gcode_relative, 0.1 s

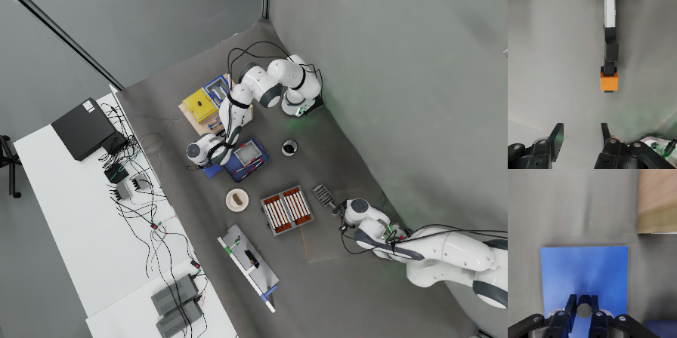R 671 -441 33, -4 1 -100, -99 -14 4, 17. L 155 295 132, -1 38 -93, -99 -12 -3, 42. Camera 563 -58 1479, -8 -15 -99, -86 50 0

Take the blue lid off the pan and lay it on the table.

T1 G91 G1 X0.0 Y0.0 Z0.0 A0.0 B0.0 C0.0 S0.0
T2 G91 G1 X-3.9 Y-0.1 Z-4.9 A0.1 B0.1 C0.0 S42.3
